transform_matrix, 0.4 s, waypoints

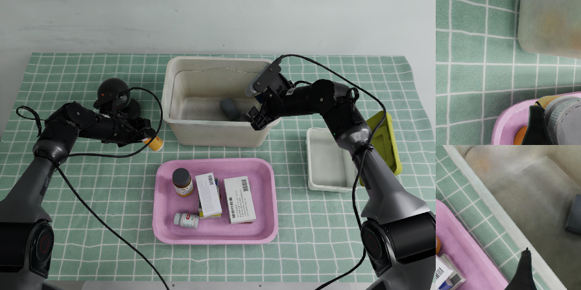R 435 -84 235, 39 54 -74, 80 -59 -1, 59. L 401 186 158, 31 -49 -82, 2 -86 52, 35. Camera 5 -3 862, 46 0 -89, 0 -100 0
right matrix: 0.444 0.804 0.395 0.435 0.593 -0.594 0.544 -0.084 0.672 -0.008 -0.741 0.235; gripper: 0.059
left matrix: 0.950 0.019 0.311 0.401 0.176 -0.855 -0.487 0.186 0.257 0.518 -0.816 0.158; gripper: 0.035

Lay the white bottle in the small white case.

right matrix: 0.221 0.966 0.135 0.330 0.502 -0.232 0.833 -0.077 0.836 -0.116 -0.536 0.193; gripper: 0.060
left matrix: 0.948 0.015 0.319 0.341 0.229 -0.729 -0.645 0.046 0.223 0.684 -0.694 0.168; gripper: 0.030
